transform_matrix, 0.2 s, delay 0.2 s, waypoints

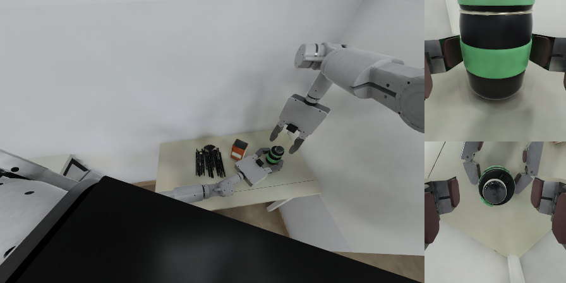R 605 -218 206, -1 0 -100, 51 86 0, 101. L 621 -227 59, 75 -64 -15, -65 -76 0, 75. Base. Head 18 53. Camera 59 19 833, 58 18 -80, 29 -96 -1
right matrix: -0.858 0.514 -0.006 0.605 0.514 0.858 -0.002 -0.218 0.004 -0.005 -1.000 0.206; gripper: 0.101
left matrix: 0.110 -0.648 0.753 0.621 -0.100 -0.761 -0.641 -0.227 0.989 -0.005 -0.149 0.059; gripper: 0.075
base: 0.000 0.000 0.000
head: 0.311 0.919

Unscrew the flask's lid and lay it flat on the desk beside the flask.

right matrix: -0.857 0.515 -0.006 0.611 0.515 0.857 -0.001 -0.219 0.004 -0.004 -1.000 0.175
left matrix: 0.126 -0.647 0.752 0.620 -0.092 -0.762 -0.640 -0.227 0.988 0.011 -0.156 0.056; gripper: 0.055
head: 0.310 0.916
